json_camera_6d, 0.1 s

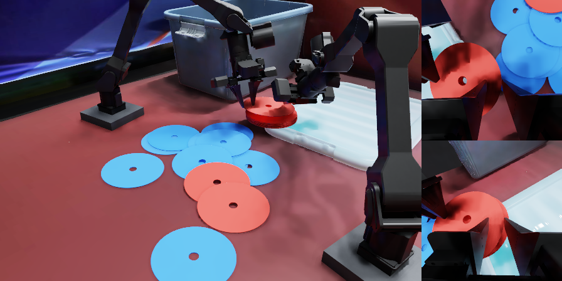R 236 -115 1060, -32 30 90, 94 -1 34, 26. L 108 -111 1044, 18 97 17, -96 21 -17, 26. Camera 499, 0 -87 -49
{"right": {"position": [0.236, -0.115, 1.060], "rotation": [-0.110, -0.953, 0.281, 0.941, -0.008, 0.340], "gripper": 0.026}, "left": {"position": [0.108, -0.111, 1.044], "rotation": [0.205, 0.129, -0.970, -0.961, 0.214, -0.175], "gripper": 0.026}}

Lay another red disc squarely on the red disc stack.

{"right": {"position": [0.244, -0.108, 1.068], "rotation": [-0.105, -0.954, 0.281, 0.937, 0.000, 0.350], "gripper": 0.026}, "left": {"position": [0.126, -0.107, 1.056], "rotation": [0.191, 0.135, -0.972, -0.963, 0.218, -0.159], "gripper": 0.026}}
